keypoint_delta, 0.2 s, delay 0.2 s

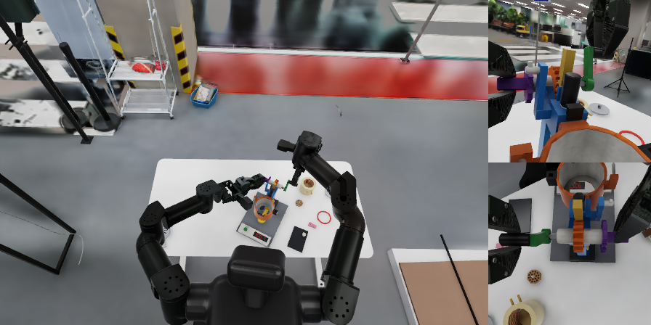R 264 1132 652, -11 97 -20, 45 22 87, 17. L 125 1184 702, 80 34 50, -18 92 -35, 16. Camera 1399, 2 83 56, 100 -2 0

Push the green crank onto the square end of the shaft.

R499502504507503514492495485 L503499499504484504499513493
